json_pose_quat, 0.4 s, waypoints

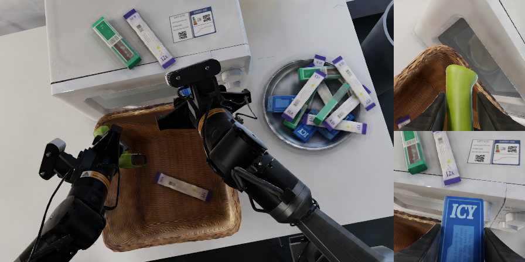R 360 -72 307, 65 23 -72, 16 -97 -16, 43. L 309 116 257, 67 -3 -74, 57 -62 54, 31. Camera 158 -104 889, 22 6 -97, -16 -98 -10
{"right": {"position": [0.360, -0.072, 0.307], "rotation": [0.107, -0.927, -0.048, -0.357], "gripper": 0.043}, "left": {"position": [0.309, 0.116, 0.257], "rotation": [0.169, 0.841, 0.402, 0.320], "gripper": 0.031}}

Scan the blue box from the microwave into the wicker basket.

{"right": {"position": [0.265, -0.008, 0.302], "rotation": [0.183, -0.903, 0.034, -0.386], "gripper": 0.040}, "left": {"gripper": 0.000}}
